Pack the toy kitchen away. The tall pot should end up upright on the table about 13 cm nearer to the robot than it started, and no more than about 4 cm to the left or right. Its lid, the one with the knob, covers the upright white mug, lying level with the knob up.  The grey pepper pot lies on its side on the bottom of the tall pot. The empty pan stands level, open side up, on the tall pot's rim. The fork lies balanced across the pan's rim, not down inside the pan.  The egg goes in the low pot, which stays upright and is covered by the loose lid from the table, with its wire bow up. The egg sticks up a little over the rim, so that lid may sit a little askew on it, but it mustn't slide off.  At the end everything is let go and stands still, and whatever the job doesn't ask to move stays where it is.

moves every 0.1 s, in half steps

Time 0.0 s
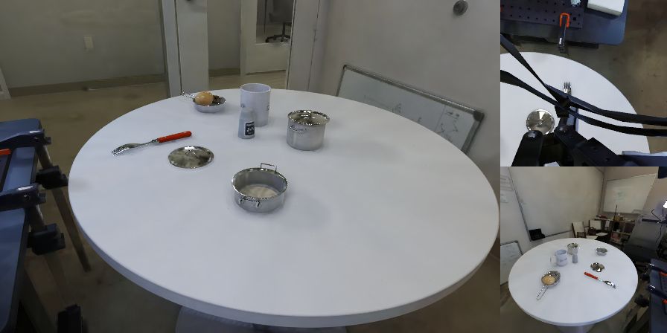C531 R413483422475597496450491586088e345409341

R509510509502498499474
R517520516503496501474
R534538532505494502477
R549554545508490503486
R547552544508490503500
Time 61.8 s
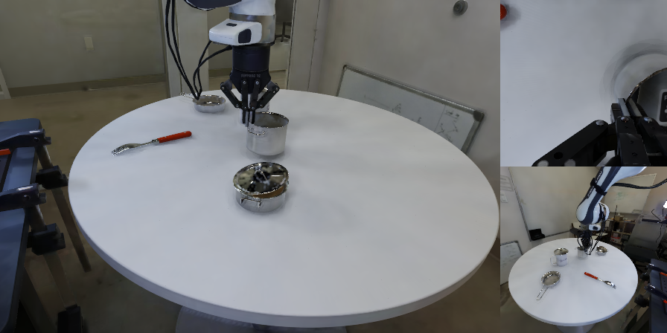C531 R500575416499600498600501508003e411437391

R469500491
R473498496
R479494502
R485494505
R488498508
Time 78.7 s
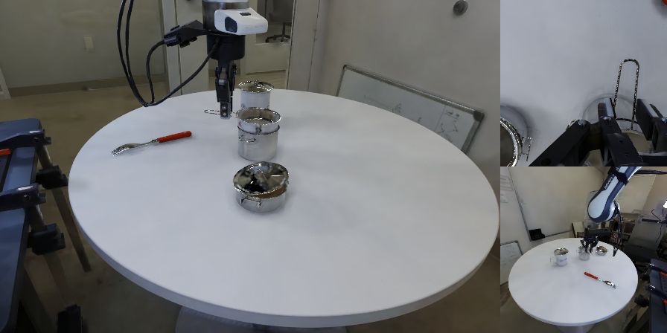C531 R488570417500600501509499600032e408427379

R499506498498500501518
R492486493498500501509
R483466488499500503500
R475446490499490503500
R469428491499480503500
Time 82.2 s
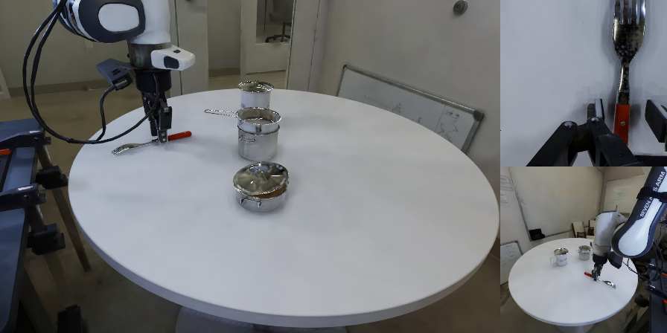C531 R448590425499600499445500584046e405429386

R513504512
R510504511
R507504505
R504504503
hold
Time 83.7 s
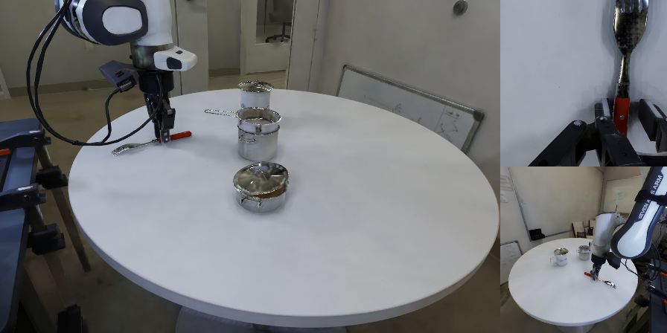C531 R450591426500600500444500583028e406430387

R500498500500500500467
R499498498500500500476
R499498498500500500485
R494476492498500501486
R487454487498500501486
R487420487
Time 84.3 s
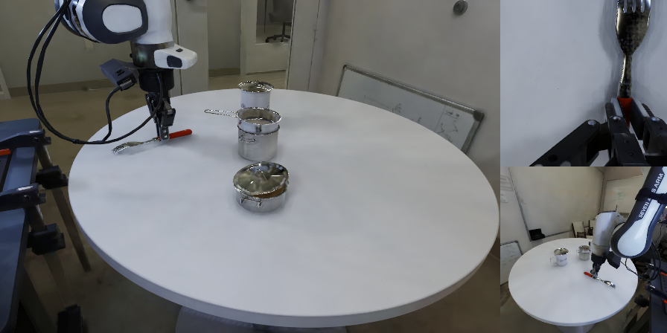C531 R450589427500600501444500583014e405428385

R483390484
R485360483
R488340481
R524346481
R558360482
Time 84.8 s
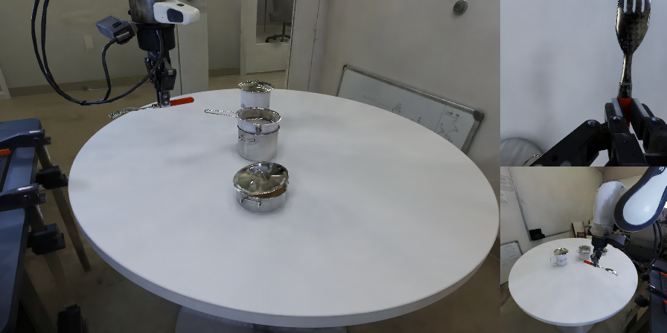C531 R453566427501600501445500584014e394417375

R580408477
R591452476
R594486477497496504490
R567506486496496506490
R569512490496494506490
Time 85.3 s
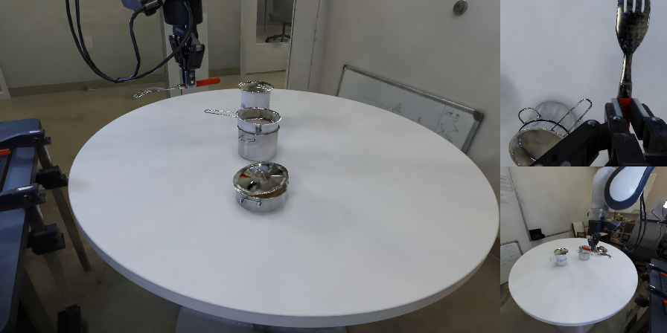C531 R469556422502600500446501584014e394416370

R574510492498494505490
R587506490498494505490
R566504494498494505490
R569504494499496507490
R574504496501496506490
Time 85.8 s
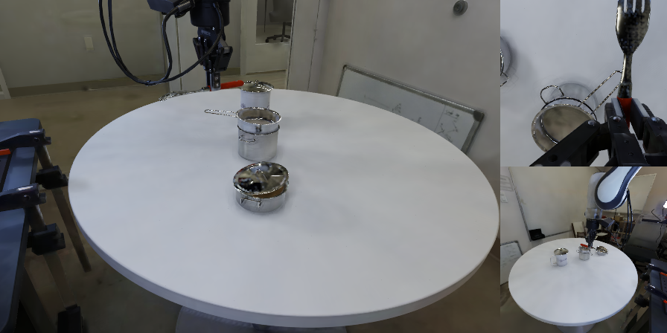C531 R483555419503600499446502584014e400419372

R585504495501496506490
R568506497501496506490
R571514498502496508490
R572520500502494508490
R577522502502494508490
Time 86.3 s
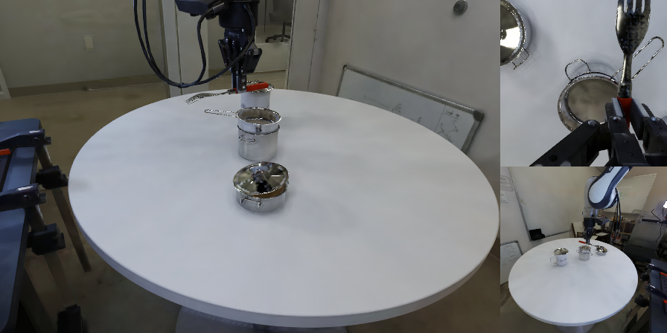C531 R497556416503600499446502584014e407424373

R564520503501496506490
R550530506501496506490
R536536509502496508490
R526538512502494508490
R521536510504494507490
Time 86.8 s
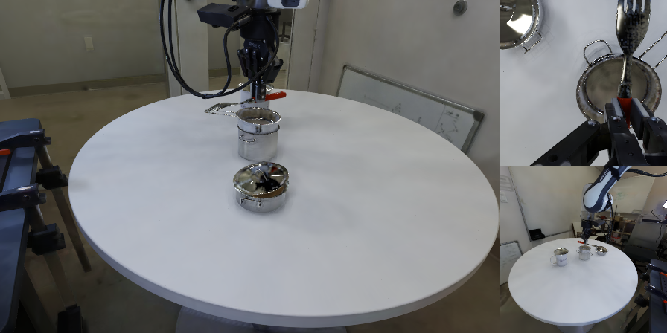C531 R506560415502600499446503584014e414429374

R517532512503496505490
R513526512503496505490
R509522513503496505490
R506522513503496505490
R504524512504496504490
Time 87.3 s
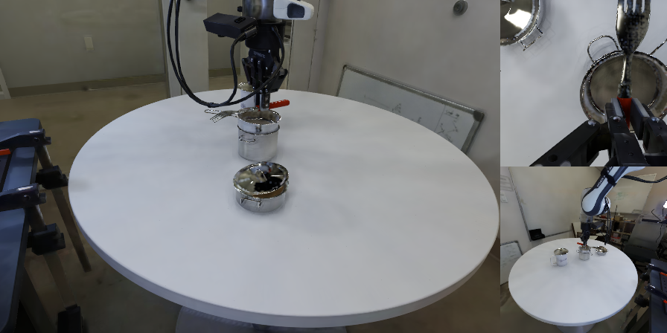C531 R507564415502600498446502584014e417432375

R502522513504496504490
R502518513504496504490
R503512514504494503490
R503508514504494503490
R503506514504496503490
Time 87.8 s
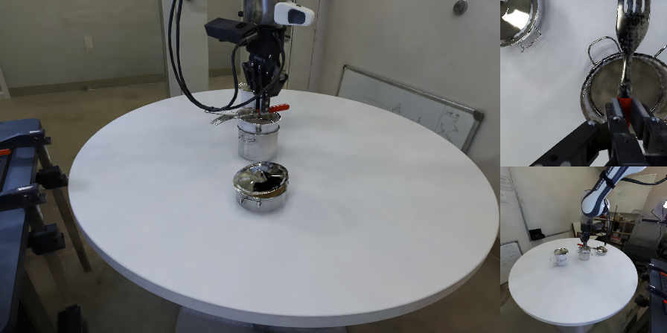C531 R508566415501600498446502584014e418434376

R503506514504496503490
R500506513504496503490
R499506512
R498504510
R498502505
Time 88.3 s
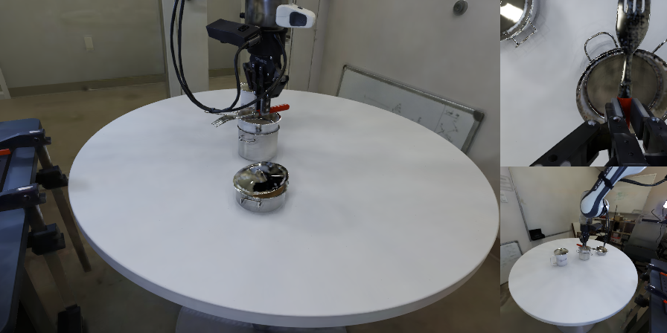C531 R508567416500600500445500583014e418435376

hold
hold
R498498496
R498498496
R498498496
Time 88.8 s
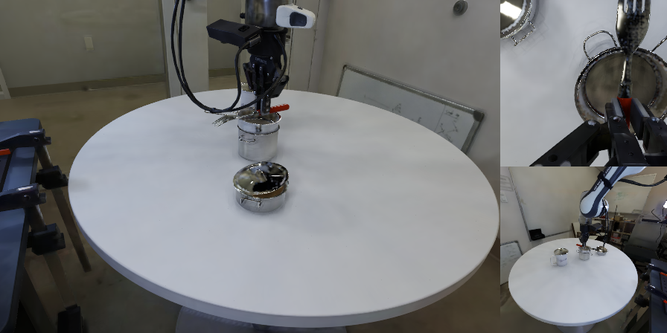C531 R508567416500600500444500583014e418435377

hold
hold
hold
hold
R498498501500500500524
R498498501500500500524
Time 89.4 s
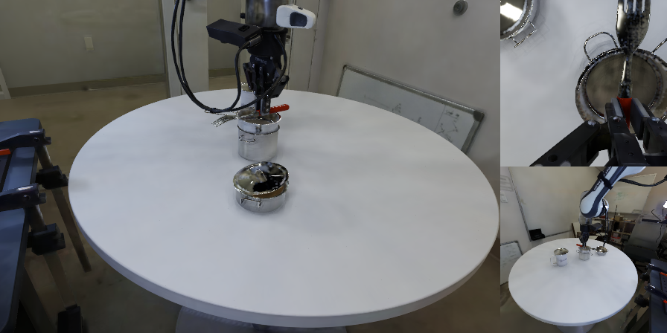C531 R508567416500600499444500583019e418435377

R498498501500500500524
R498498501500500500515
R491482496501500502506
R483464493
R486440494
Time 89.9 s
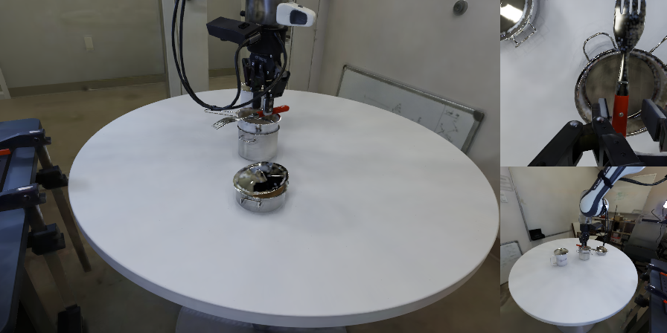C531 R508565416499600499444500583038e418434377

R491422496
R494414496500500500540
R498416496500500500540
R499436498499500498540
R501456497499500498538
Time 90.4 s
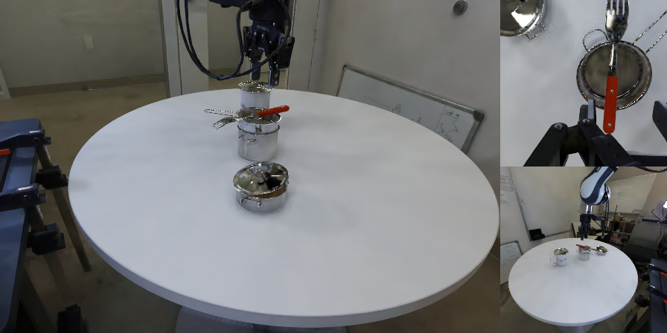C531 R508551417499600500444499583063e413428374

R500478496499500498529
R499492494499500498521
R499498494499500498512
R499500494
R497500495
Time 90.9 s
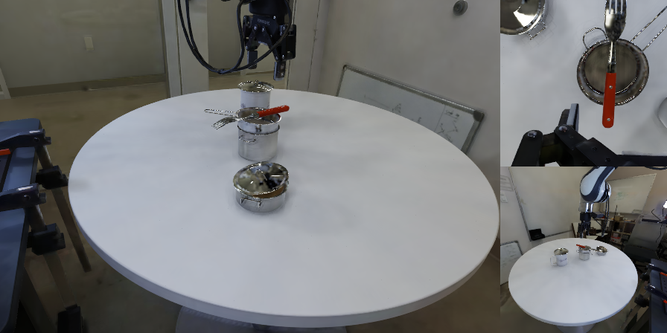C531 R508549417499600500444499583088e412427374

R497500495
R497500495
R497500495
R497500495
R497500495
R498500496
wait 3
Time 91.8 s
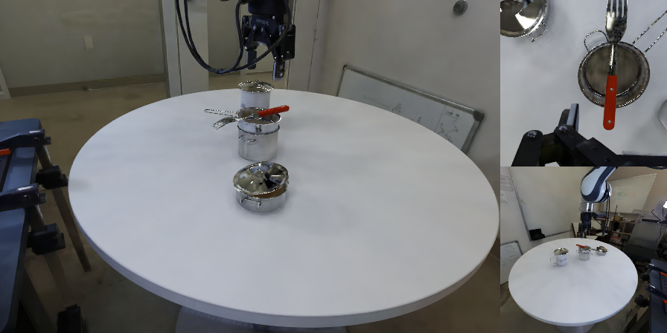C531 R508549416499600500444500583088e412427373

hold
hold
hold
hold
hold
